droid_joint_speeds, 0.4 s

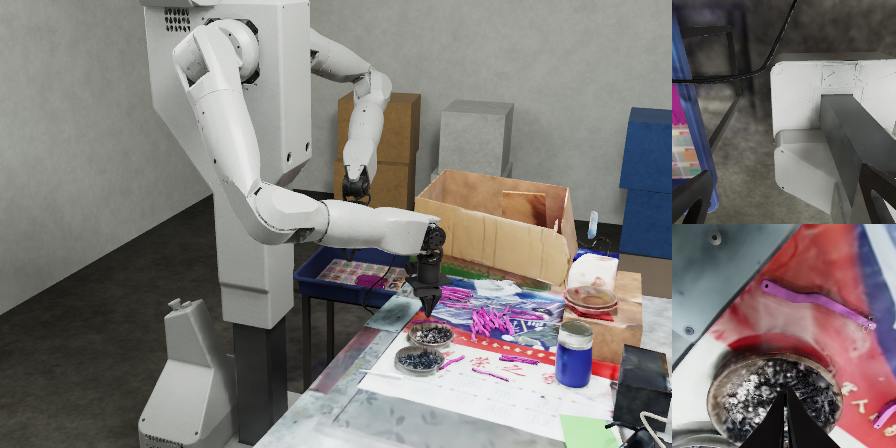R joints -38 -30 71 81 41 -11 73, 522 -77 58, 2 0 -100, 78 62 1, 2. L joints 43 61 -105 -121 120 11 -59, 224 201 72, -2 0 -100, -1 -100 0, 89. Torso joints -159. Base. Camera 882 -1674 888, -34 88 -34, 93 36 0

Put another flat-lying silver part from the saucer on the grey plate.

[0.10, -0.09, 0.12, 0.32, 0.09, -0.07, 0.03, 1.00, 0.00, 0.00, 0.00, 0.00, 0.00, 0.00, 0.00, 0.01, 0.000, 0.000, 0.000, 0.000]
